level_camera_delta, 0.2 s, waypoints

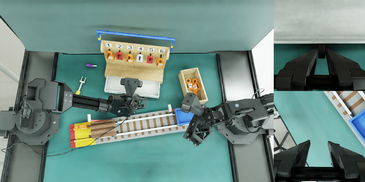R 204 833 123, -43 88 -18, 48 40 78, 32. L -13 1010 320, 6 85 53, 99 1 -11, 12. Camera 1035, 1 94 33, 100 -1 0

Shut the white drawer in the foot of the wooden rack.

R500500500500500500501 L503500531506500499495
